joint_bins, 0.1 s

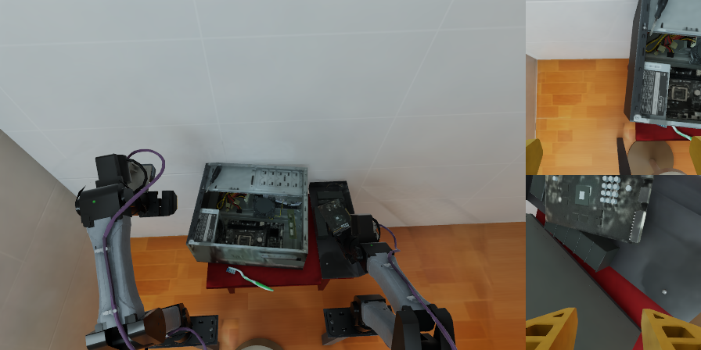R joints 1 60 25 -25 -3 65, 241 -258 165, 49 6 -87, -78 -42 -47, 36. L joints 12 76 98 -83 7 11, 274 308 428, 48 -2 -88, -1 -100 2, 93. Camera -118 16 1108, 57 -1 -82, -5 -100 -2

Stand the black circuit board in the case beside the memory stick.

119 135 119 147 121 129 113 128 128 128 128 128 128 255
